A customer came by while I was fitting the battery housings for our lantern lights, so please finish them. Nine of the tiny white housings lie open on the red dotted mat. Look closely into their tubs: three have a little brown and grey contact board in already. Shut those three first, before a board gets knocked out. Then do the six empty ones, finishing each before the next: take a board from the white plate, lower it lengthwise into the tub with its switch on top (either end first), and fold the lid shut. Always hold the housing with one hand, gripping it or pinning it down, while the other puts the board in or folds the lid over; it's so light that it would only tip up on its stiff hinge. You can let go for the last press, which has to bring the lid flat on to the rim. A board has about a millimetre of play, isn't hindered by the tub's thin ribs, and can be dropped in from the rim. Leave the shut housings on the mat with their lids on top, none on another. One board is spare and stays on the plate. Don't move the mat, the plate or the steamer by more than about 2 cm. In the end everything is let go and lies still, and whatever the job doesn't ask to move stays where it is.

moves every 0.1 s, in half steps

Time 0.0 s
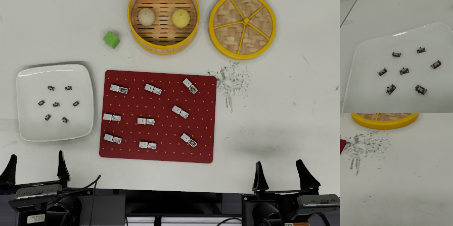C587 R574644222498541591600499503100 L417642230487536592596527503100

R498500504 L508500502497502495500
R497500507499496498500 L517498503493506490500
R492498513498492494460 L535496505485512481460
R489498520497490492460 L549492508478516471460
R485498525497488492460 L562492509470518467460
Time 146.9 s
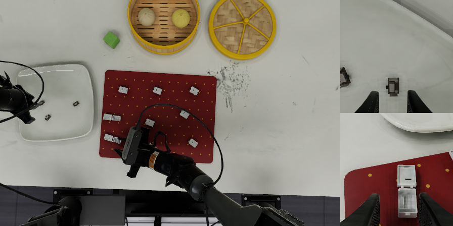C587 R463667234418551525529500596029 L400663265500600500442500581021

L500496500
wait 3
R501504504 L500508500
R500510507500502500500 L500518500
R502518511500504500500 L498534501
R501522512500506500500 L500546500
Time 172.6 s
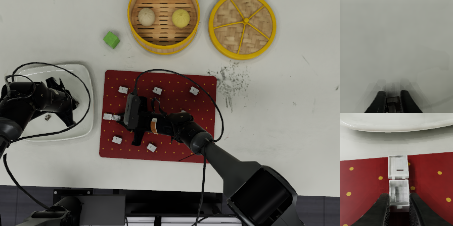C587 R463671253415552512515501599014 L427671264500600500458500591010

L517456496500512500491
L540446487498526501491
L557446480498540501491
L568456475498548501491
L570466474498552501491
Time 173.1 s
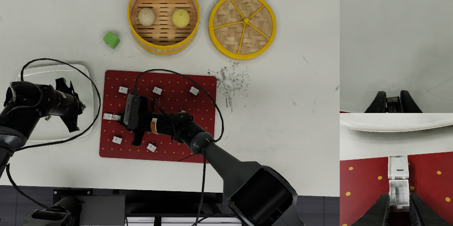C587 R463671253415552513515501599014 L436663261500600499476501597010

L570474474497552502491
L570480474497552502491
L568486475499548503491
L564488480501540502491
L545488488503528501491
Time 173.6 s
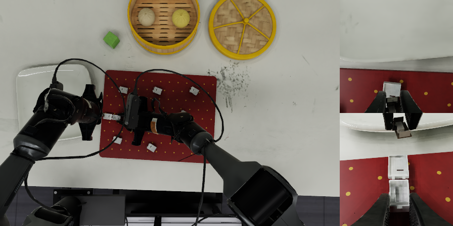C587 R463671253415552513515501599014 L450662255499600497506503600010

L538492491503518501491
L533496495504514499491
L532498497504510499491
L529498500504508499491
L520504501504504499491
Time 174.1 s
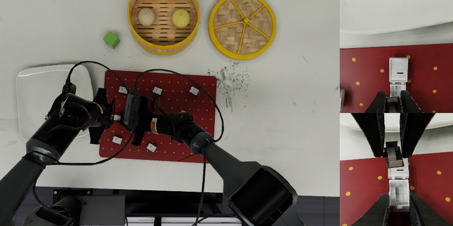C587 R463671253415552513515501599014 L456662253500600497514503599010

L514508503
L509510503
L506514501
L503516501
L501516502
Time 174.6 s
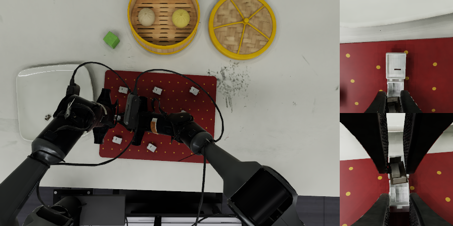C587 R463671253415552513515501599014 L458664253500600499514501599010

L501512502
L500506500
hold
hold
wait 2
L501500502501508502491
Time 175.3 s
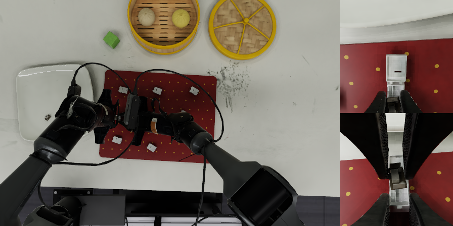C587 R463671253415552513515501599014 L458665253500600499514501599010

L501500502503512501491
L502500503504518502491
L503502505504522502491
L502506503501518502491
L499512503499512503491
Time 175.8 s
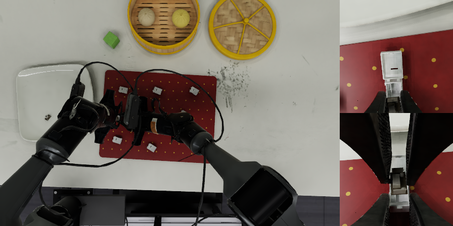C587 R463671253415552513515501599014 L459666254500600500523500597010

L498516501498508504491
L498518501
L498512504
L498512504498504501491
L497512502
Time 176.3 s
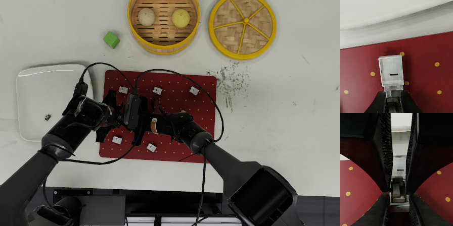C587 R463671253415552513515501599014 L459669254499600498525502597010

L497510502
L498508504498502501491
L497506502
L497504502
L497504502
L497504502
L498504504
L498504501
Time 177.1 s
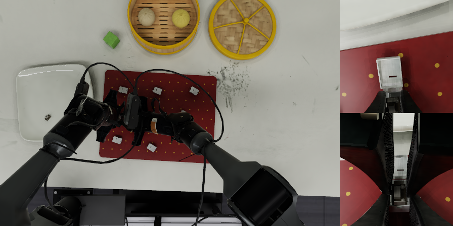C587 R463671253415552513515501599015 L459669254499600498526502597010

L498504501
L498504501
hold
L498500501
L497494499
L496486501503498501492
L496476501506498498491
L497472502506498498492
L495468503508500497492
L496474501
L494482499
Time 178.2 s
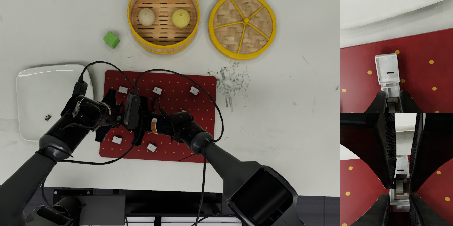C587 R463671253415552513515501599015 L459667254500600500526500597010

L494492499500500500492
L494500499
L497504499498500501492
L497510499
L498506501
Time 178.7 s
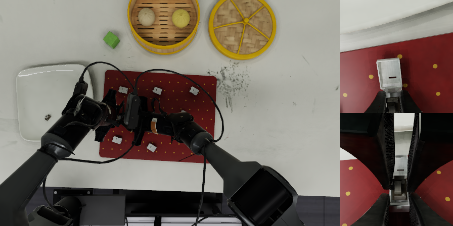C587 R463671253415552513515501599015 L459669254499600498526502596010

L499504503500498500492
L498506501
L498504501500500500492
L499502503
hold
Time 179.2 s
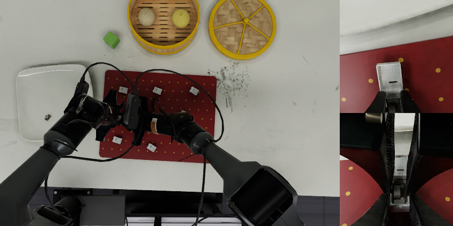C587 R463671253415552513515501599015 L458670254498600497526503596010

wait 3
L500498500501500502514
L500500500501498502508
hold
hold
L499496503
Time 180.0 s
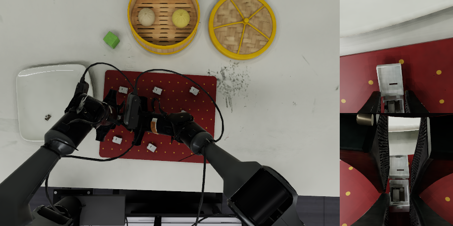C587 R463671253415552513515501599015 L458670254498600497526504597018

hold
hold
hold
L502486503503502498500
L503476508507502495500
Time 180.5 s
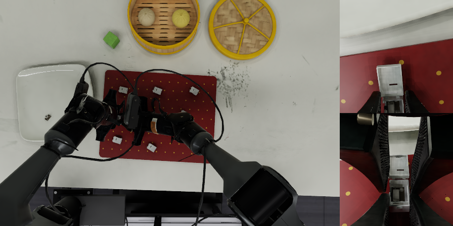C587 R463671253415552513515501599015 L458670254498600497525503597018

L504468509510502493500
L502464511512500492500
L495476506504498485483
L484488501498496480483
L479498498494496473495
